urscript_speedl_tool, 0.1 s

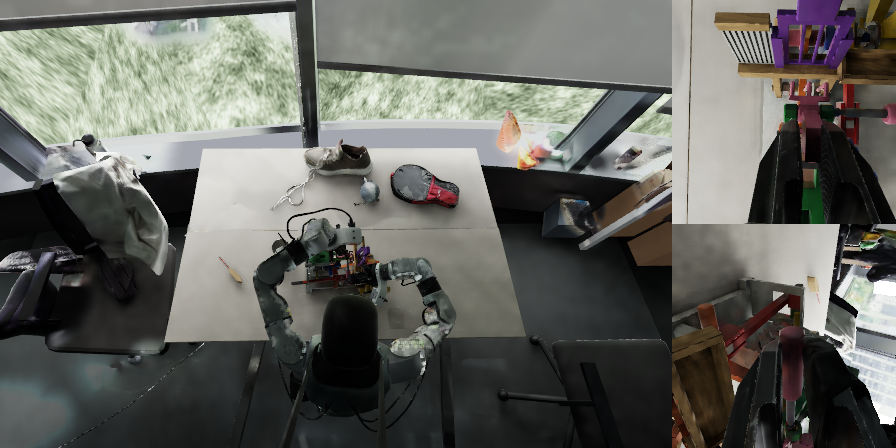R 68 1007 330, -87 50 -6, -50 -87 -4, 12. L 48 981 411, 43 90 3, 5 1 -100, 9. Camera 1154, 2 89 46, 100 -2 0

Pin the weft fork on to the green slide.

speedl(in_tool([-0.010, -0.001, -0.004, 0.00, 0.00, 0.00]), a=5) # right
rq_move(255) # right
speedl(in_tool([0.000, 0.000, 0.000, 0.00, 0.00, 0.00]), a=5) # left
rq_move(255) # left
